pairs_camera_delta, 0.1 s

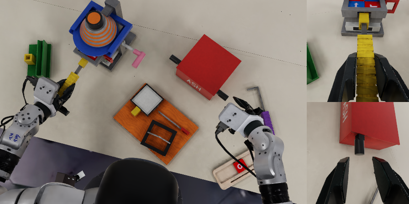R 209 7 852, -31 -55 77, 55 -77 -33, 31. L -232 -49 873, 46 -64 61, 86 50 -12, 20. Camera 911, 0 -23 -97

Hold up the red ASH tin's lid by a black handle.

R: position x=+0 y=+0 z=+0 rotation rx=+0.1 ry=+0.0 rz=+0.0 grip=+1 | L: position x=+9 y=-13 z=+6 rotation rx=-0.4 ry=-0.6 rz=-0.1 grip=-14
